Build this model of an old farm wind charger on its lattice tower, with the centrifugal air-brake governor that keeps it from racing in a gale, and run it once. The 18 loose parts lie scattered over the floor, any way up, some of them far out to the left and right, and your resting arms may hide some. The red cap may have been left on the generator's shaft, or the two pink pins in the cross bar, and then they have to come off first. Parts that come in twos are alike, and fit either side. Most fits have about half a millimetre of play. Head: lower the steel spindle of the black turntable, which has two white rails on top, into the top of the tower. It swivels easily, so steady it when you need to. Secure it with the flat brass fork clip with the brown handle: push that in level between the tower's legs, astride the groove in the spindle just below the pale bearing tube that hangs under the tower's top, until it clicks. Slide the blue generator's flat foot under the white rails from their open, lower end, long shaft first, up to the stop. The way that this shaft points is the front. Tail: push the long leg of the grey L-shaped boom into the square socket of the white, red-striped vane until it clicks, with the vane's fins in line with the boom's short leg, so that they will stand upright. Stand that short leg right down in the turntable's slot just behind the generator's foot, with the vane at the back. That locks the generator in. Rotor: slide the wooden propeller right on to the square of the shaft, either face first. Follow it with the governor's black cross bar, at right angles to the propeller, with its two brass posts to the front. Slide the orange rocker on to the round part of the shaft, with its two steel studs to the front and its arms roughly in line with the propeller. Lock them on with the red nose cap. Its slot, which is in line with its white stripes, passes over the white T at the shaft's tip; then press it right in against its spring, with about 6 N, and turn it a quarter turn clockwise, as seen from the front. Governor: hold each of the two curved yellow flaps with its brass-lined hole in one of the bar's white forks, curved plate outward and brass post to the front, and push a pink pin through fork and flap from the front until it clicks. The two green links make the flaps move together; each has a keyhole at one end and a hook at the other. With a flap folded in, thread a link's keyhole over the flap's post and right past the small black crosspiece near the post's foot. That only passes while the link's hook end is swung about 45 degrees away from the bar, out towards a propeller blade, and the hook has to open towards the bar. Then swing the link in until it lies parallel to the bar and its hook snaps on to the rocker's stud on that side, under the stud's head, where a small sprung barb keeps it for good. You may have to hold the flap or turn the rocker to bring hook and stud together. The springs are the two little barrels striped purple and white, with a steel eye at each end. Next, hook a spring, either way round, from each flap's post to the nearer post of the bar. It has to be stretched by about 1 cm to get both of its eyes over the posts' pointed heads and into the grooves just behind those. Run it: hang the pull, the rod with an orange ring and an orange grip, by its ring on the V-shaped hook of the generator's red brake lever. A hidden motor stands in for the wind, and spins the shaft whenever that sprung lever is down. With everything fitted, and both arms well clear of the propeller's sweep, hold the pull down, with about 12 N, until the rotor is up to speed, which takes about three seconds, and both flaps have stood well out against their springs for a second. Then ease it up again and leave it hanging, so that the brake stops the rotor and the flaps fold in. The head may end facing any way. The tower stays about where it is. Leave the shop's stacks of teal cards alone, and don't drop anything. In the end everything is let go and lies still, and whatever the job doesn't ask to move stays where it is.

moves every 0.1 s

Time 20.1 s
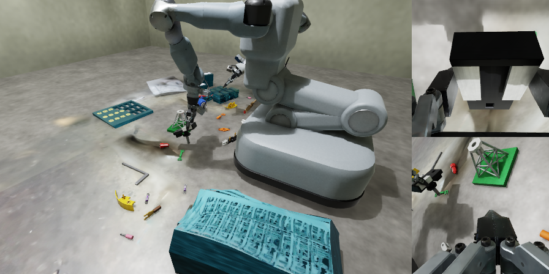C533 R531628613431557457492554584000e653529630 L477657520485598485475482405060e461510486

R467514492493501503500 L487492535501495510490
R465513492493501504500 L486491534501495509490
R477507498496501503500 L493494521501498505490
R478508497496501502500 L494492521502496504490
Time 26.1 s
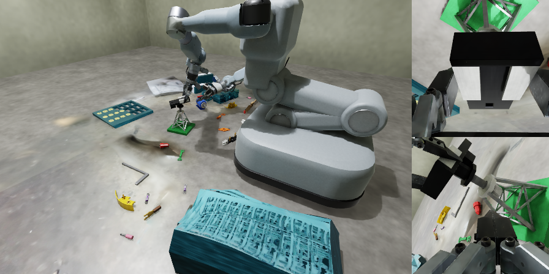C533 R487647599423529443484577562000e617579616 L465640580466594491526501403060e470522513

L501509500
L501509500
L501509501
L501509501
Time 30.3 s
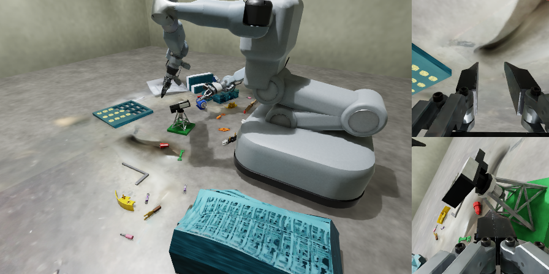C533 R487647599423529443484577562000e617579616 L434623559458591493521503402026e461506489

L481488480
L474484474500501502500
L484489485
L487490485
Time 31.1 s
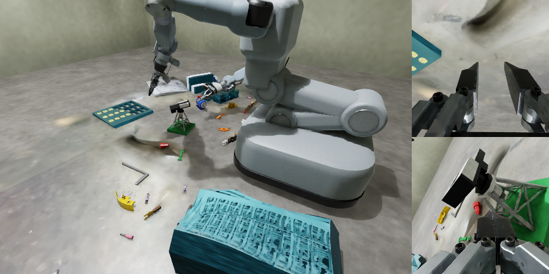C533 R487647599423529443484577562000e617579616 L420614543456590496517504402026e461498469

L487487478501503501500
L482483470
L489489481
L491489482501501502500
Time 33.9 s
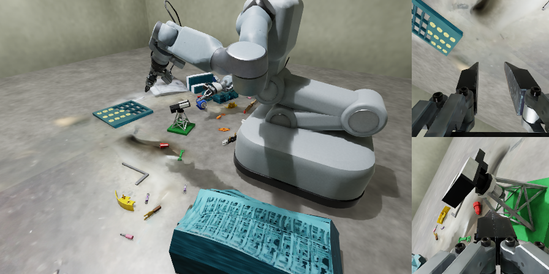C533 R487647599423529443484577562000e617579616 L434587486451577540488540409026e531539391

L499515474506490503500e540510498
L490516474502490501500e516491495
L484518470499490500500
L490512480499493500500
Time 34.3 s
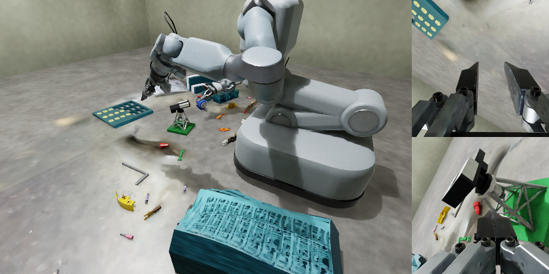C533 R487647599423529443484577562000e617579616 L430592476444574536498543410026e541541390

L492514481499493500500
L490518475499491500500e502493497
L488522470499490499500e501493497
L493515480498494499500
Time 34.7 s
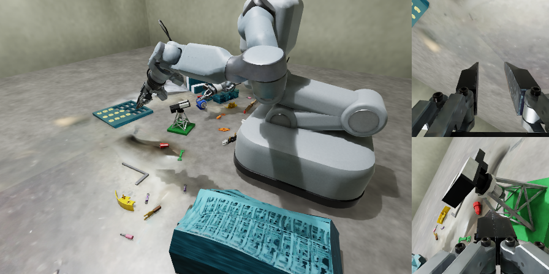C533 R487647599423529443484577562000e617579616 L425598466440575528510542410026e542540390

L494515481498494499500
L493519475498492499500
L492523469498490499500
L495515480499493499500
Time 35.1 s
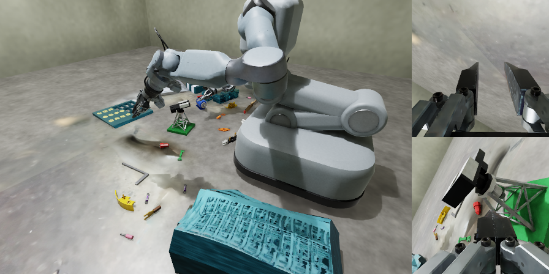C533 R487647599423529443484577562000e617579616 L423605457438576520520539410026e543541390

L497516481499494499500
L496520475498492500500
L497525470498490499500
L499516482499494499500
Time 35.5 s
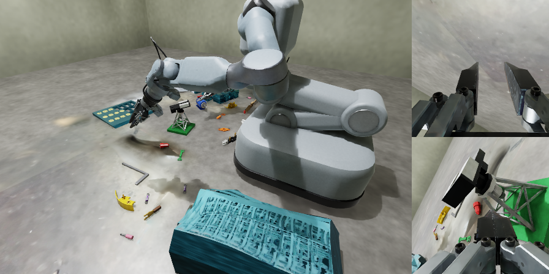C533 R487647599423529443484577562000e617579616 L421612448437576511530537412026e544542390

L500517481498494499500
L500522476498492499500
L502527472498491498500
L501517482498494499500
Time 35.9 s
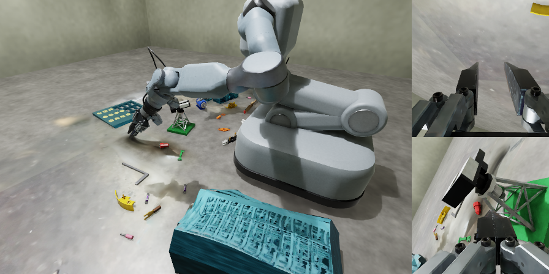C533 R487647599423529443484577562000e617579616 L421620439437577503539535415026e544543391

L503518483498495499500
L504523478498493498500
L507529473497491498500
L504518483498495499500
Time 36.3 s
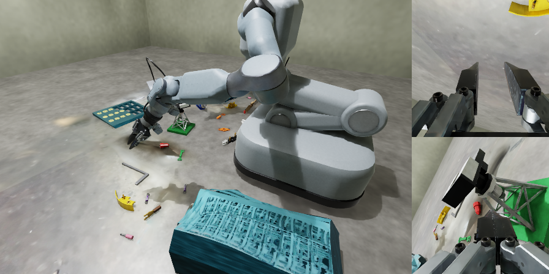C533 R487647599423529443484577562000e617579616 L422627431438578495546531417026e544544391

L507520486498495498500
L508524481497493498500
L511530478497492497500
L507520485498495498500
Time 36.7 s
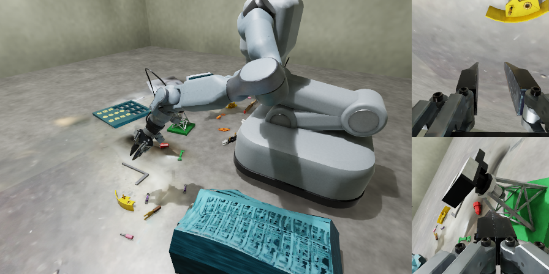C533 R487647599423529443484577562000e617579616 L426637424441580486555527421026e544547392

L508519487497496499500
L511524484497494498500
L517532481497493496500
L510520487498496498500
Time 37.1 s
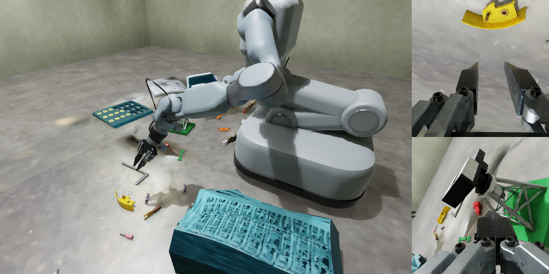C533 R487647599423529443484577562000e617579616 L430646418445581479561522424026e544550394

L511520489497496498500
L513524487496495498500
L519531486496494497500
L513521491498496498500
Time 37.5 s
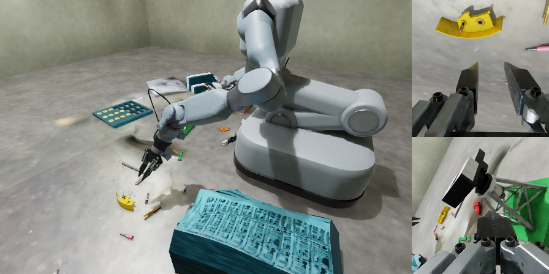C533 R487647599423529443484577562000e617579616 L436655413449581471567517427026e545553396

L513521493498496498500e497505503
L516524491496495498500e496508505
L522530490495496496500
L514520495497497497500
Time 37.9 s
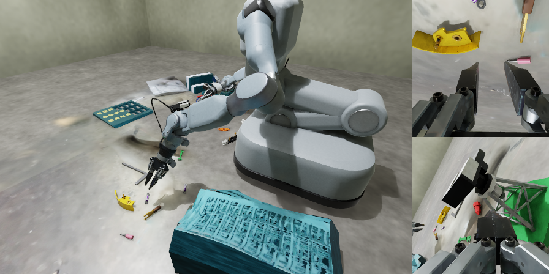C533 R487647599423529443484577562000e617579616 L442664409453581464571511431026e544557398

L514519496497497497500
L515521497497497498500
L519524497497497497500
L515519497497498497500
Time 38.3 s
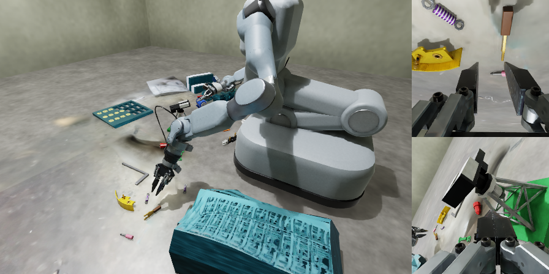C533 R487647599423529443484577562000e617579616 L448672408457581459574505433026e545561400

L509512498
L508510499498499499500
L507509500
L507509501499499499500
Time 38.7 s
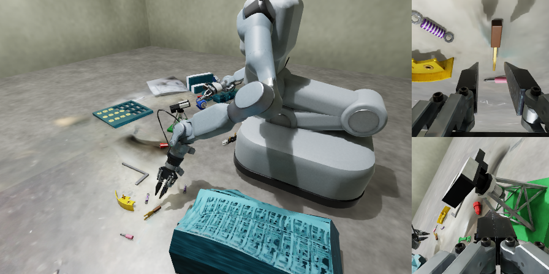C533 R487647599423529443484577562000e617579616 L451676407459580457575503434026e545563402

L506507500
L505506500499499499500
L505506500
L504506501499499499500
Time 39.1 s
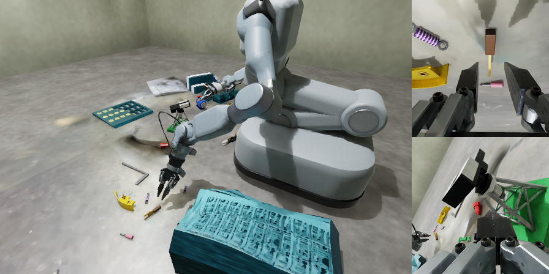C533 R487647599423529443484577562000e617579616 L453678407461580455576501435026e545565403

L504505500
L501503501
hold
hold
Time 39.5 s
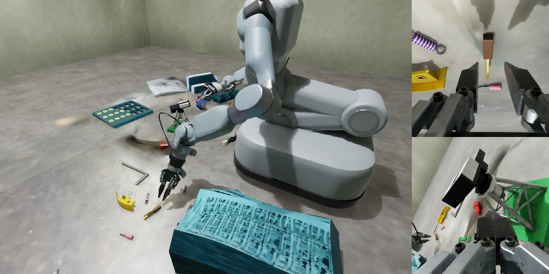C533 R487647599423529443484577562000e617579616 L454679408461580455576500435026e545565403

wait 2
L496509495499499499500
L492516491
L492515492
L495512493499499499500
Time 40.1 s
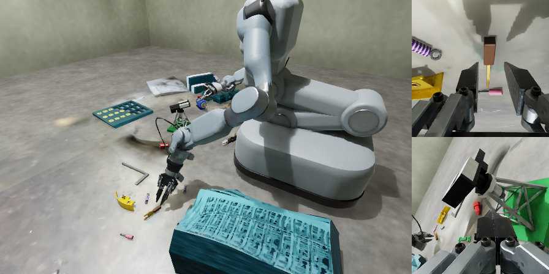C533 R487647599423529443484577562000e617579616 L452684405462580454577499436026e543568406

L495511494
L495510495
L497508495
L498507497
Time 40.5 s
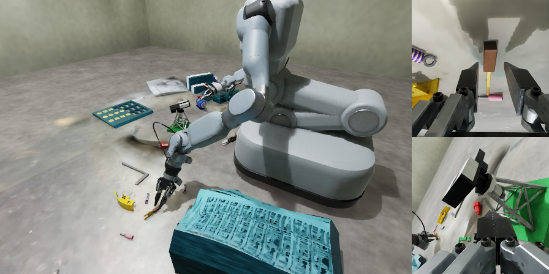C533 R487647599423529443484577562000e617579616 L450688403463580453577498437026e541571408

L497506497
L498504498
L499504498
L499504499
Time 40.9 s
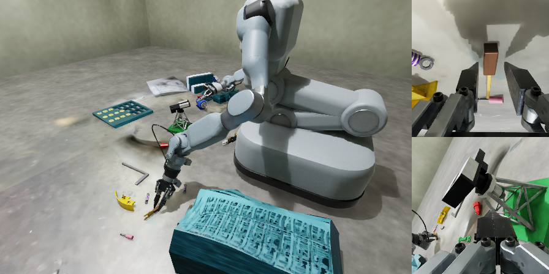C533 R487647599423529443484577562000e617579616 L449689402463580453577498437026e540571409

L499504499
L498503499
L499502500500500499474
L500501501500500499474
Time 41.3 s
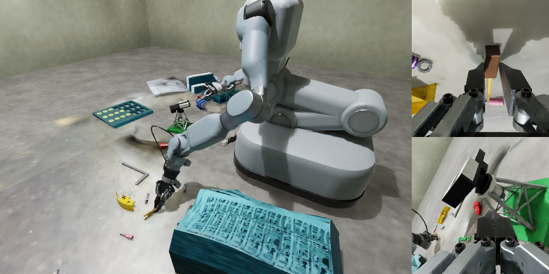C533 R487647599423529443484577562000e617579616 L449690401464580453577498437014e540572409

L500500501500500500485
L501500500500500500488
L500500500500500500488
L500500500500500500488
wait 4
L501487501
L502474502
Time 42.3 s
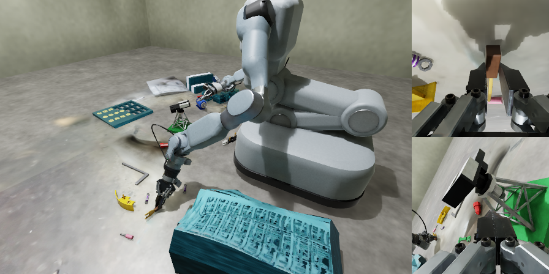C533 R487647599423529443484577562000e617579616 L450688402464580453577497437013e541571408

L501477516505503502490
L503487531509506503490
L508493536510507502490
L505494523506504501490
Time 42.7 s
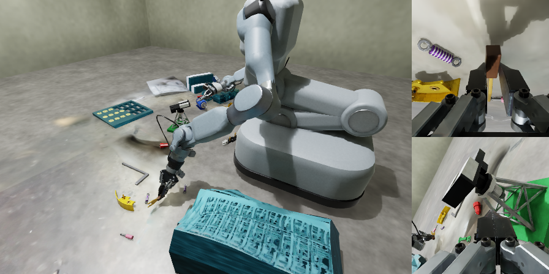C533 R487647599423529443484577562000e617579616 L451683412460584463573506432013e545566404

L504495523506504502490
L505495531509506502490
L509496536510507502490e508489492
L505497524506504501490
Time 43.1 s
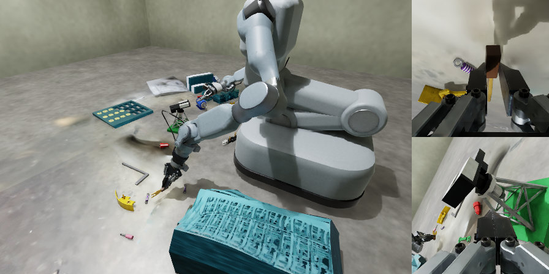C533 R487647599423529443484577562000e617579616 L454681424455586477568516428013e549563401

L505497524506505501490
L505496531509506502490
L509496535510506502490
L506497524507504501490
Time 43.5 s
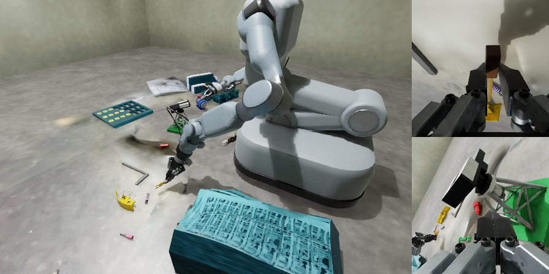C533 R487647599423529443484577562000e617579616 L456680436452587490562526426013e551561400

L506498525507505501490
L505496531509506502490
L509497536510506502490
L507498524507504502490
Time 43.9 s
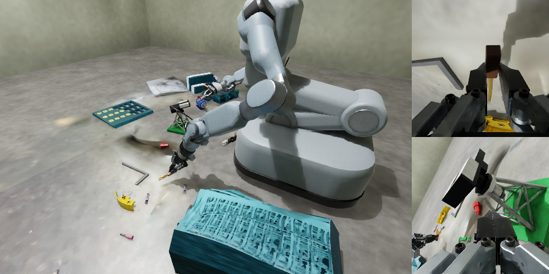C533 R487647599423529443484577562000e617579616 L458679448449586505555537425013e554560400

L508498525507504501490
L508498532509506501490e500497498
L509497537510507502490e499498498
L507498523506505501490
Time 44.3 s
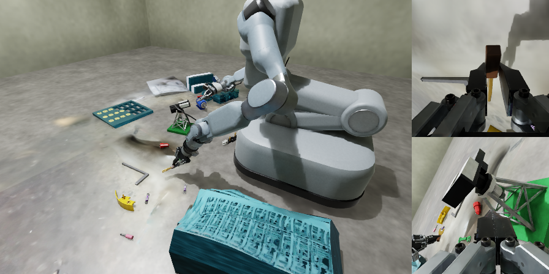C533 R487647599423529443484577562000e617579616 L461678459448583518549546426013e554559400

L507498524506504501490
L507497532509506502490
L510497538510507502490
L505498523506504501490
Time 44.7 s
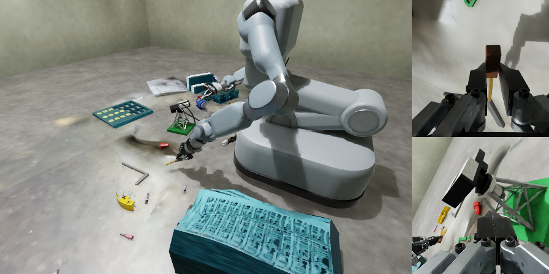C533 R487647599423529443484577562000e617579616 L464677471448580531542555428013e555560400

L505498524507504501490
L505497532509505502490
L508498536510506502490
L505499524507504501490
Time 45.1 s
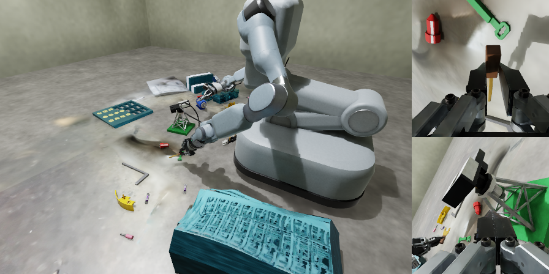C533 R487647599423529443484577562000e617579616 L467676484449574545536565433013e556563402

L505499523506504501490
L506497532509506502490
L508497537510507502490e492509506
L505499523506504501490e493506504
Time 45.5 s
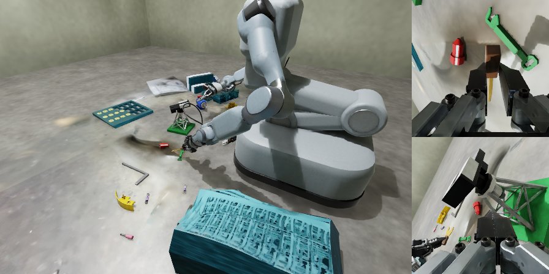C533 R487647599423529443484577562000e617579616 L470675496451567557529573439013e555566404

L505499524506504501490
L505497531509506502490
L507497536510507502490
L504499523506504501490
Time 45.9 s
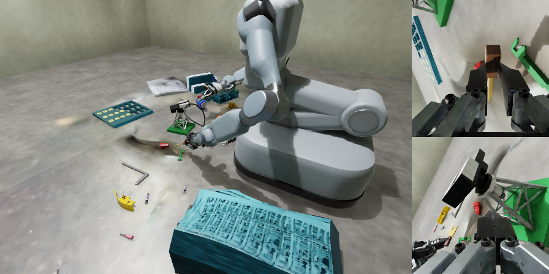C533 R487647599423529443484577562000e617579616 L473673507455558567523581446013e553570407

L505499524507504501490
L506497531509506502490
L507498536510506502490
L504499524507504502490
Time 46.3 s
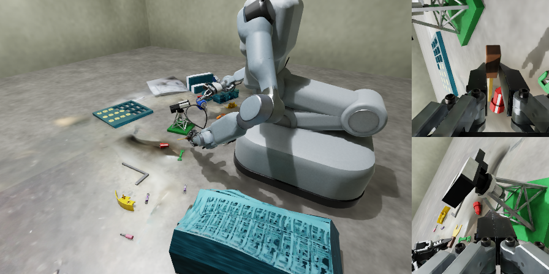C533 R487647599423529443484577562000e617579616 L475672520459548577517587455013e551575412

L505499524506504501490
L506498530508505502490
L507496537510506502490
L505500523507504501490e488510512
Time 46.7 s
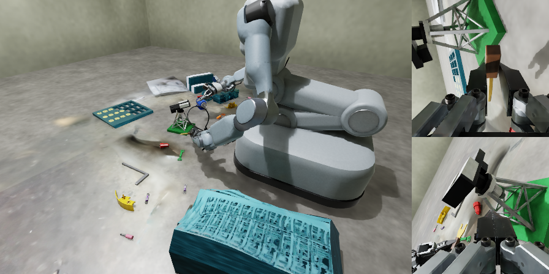C533 R487647599423529443484577562000e617579616 L478671532463538585512593464013e549580418

L503499523507504501490e487510513
L506499530508506502490
L507498536509507502490
L504500524506504501490
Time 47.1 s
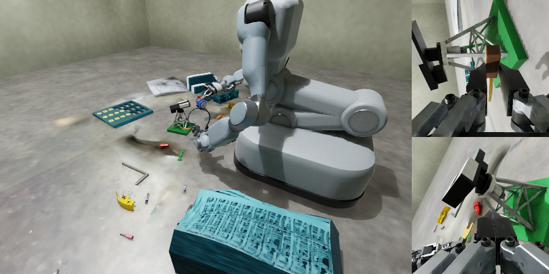C533 R487647599423529443484577562000e617579616 L481670543469527591508596474012e544585426

L503500523506504502490
L506498530509506502490
L507497536510506502490
L503500523506504501490
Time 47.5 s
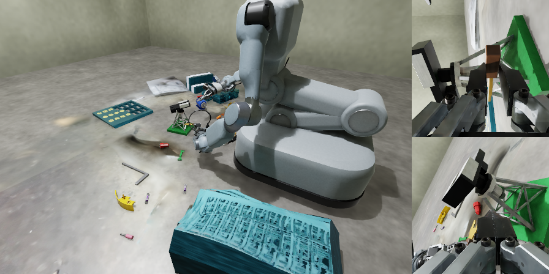C533 R487647599423529443484577562000e617579616 L484668555476515596503599486012e540590436

L503501523506504501490
L503499526507505502490
L504498528507505501490
L502500520505504501490
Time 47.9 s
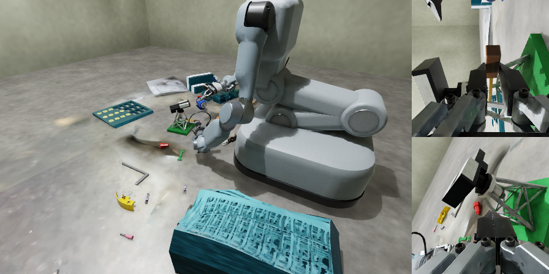C533 R487647599423529443484577562000e617579616 L486667564481505598501600495012e536594445

L501502515504503501490
L496501510
L491501507
L490500504
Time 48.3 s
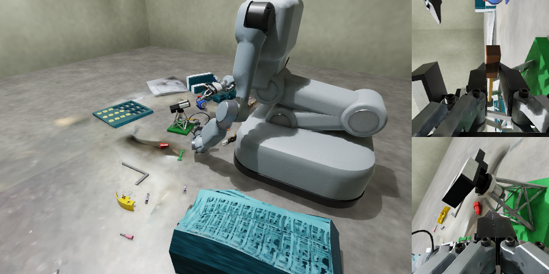C533 R487647599423529443484577562000e617579616 L485668569484502599500600498012e532595452

L492499505
L493499505e489499505
L493499505e488499506
L494500504501501501490
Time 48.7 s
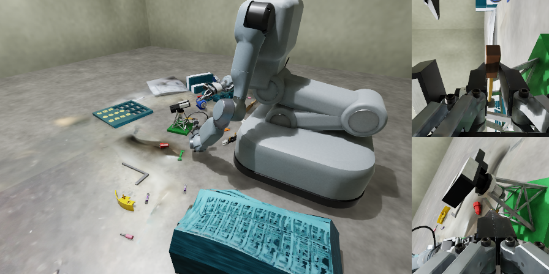C533 R487647599423529443484577562000e617579616 L483667571484502599501600498012e530595453

L494500501
L497501501
hold
hold
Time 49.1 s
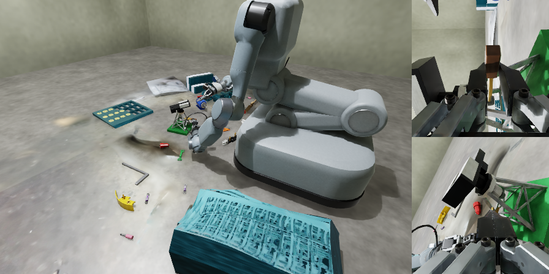C533 R487647599423529443484577562000e617579616 L481668571484501599500600499012e528595455

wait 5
L500497500501502500490
L501496499502503499490
L499498499
L499501498
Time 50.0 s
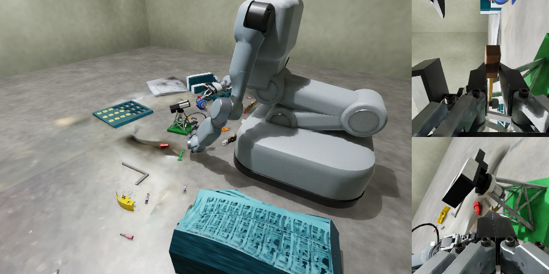C533 R487647599423529443484577562000e617579616 L482666571487499599501600501012e527595456

L497501499
L495501500
L493500501
L494500502
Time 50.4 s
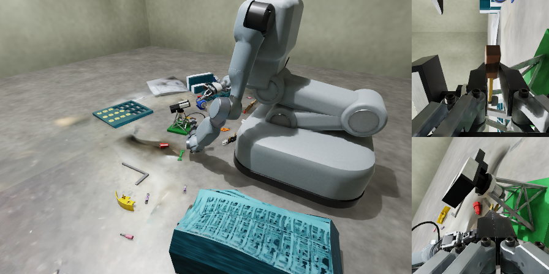C533 R487647599423529443484577562000e617579616 L480666572487499599501600501012e526595457

L494500502
L494500502
L494500502
L495500502
